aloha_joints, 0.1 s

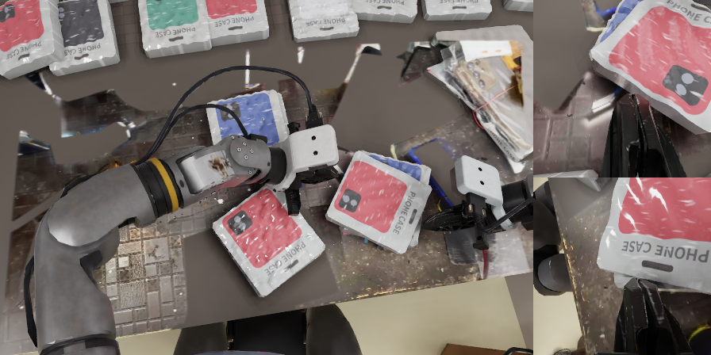R joints -53 -80 79 30 61 -13 83, 228 -234 53, -9 70 -71, 93 -20 -31, 0. L joints -83 31 -88 15 -71 18 -24, 304 -98 52, 9 -79 -60, -99 -13 1, 0. Camera 101 -3 674, 30 0 -95, -1 -100 0
[-1.442, 0.549, -1.530, 0.270, -1.233, 0.320, -0.413, 0.00, -0.924, -1.399, 1.379, 0.520, 1.064, -0.218, 1.450, 0.00]

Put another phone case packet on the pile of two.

[-1.397, 0.523, -1.551, 0.304, -1.202, 0.282, -0.404, 0.00, -0.905, -1.342, 1.389, 0.571, 1.044, -0.249, 1.427, 0.00]
